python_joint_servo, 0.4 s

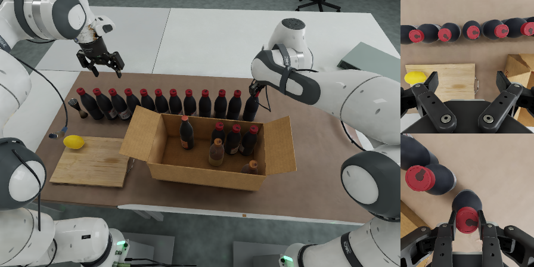R joints 11 13 6 -98 2 120 -27, 634 -200 199, 12 9 -99, 70 -72 2, 32. L joints 7 -1 -12 -94 0 93 -1, 556 399 333, -1 1 -100, -2 -100 -1, 87. Camera -7 -3 871, 52 5 -85, 7 -100 -1
right.servo_j([0.194, 0.221, 0.101, -1.710, 0.031, 2.092, -0.478])
right.gripper.move(0.032)
left.servo_j([0.128, -0.018, -0.208, -1.633, -0.007, 1.628, -0.009])
left.gripper.move(0.087)

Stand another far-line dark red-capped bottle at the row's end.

right.servo_j([0.190, 0.228, 0.106, -1.709, 0.061, 2.108, -0.488])
right.gripper.move(0.000)
left.gripper.move(0.088)
